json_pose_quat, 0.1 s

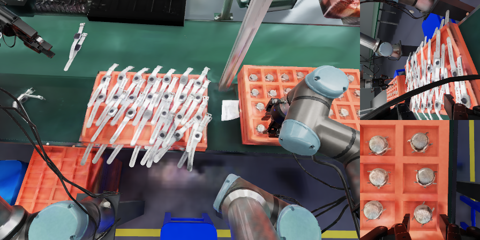R 323 -320 113, 5 0 -100, -100 3 -5, 49. L 535 456 258, -37 -78 -50, 22 45 -87, 53. Camera 72 -6 755, 39 1 -92, 2 -100 0
{"right": {"position": [0.323, -0.320, 0.113], "rotation": [0.017, -0.696, 0.717, -0.017], "gripper": 0.049}, "left": {"position": [0.535, 0.456, 0.258], "rotation": [0.109, -0.191, -0.845, 0.488], "gripper": 0.053}}

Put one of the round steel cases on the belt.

{"right": {"position": [0.327, -0.318, 0.093], "rotation": [0.027, -0.696, 0.717, -0.028], "gripper": 0.041}, "left": {"gripper": 0.052}}
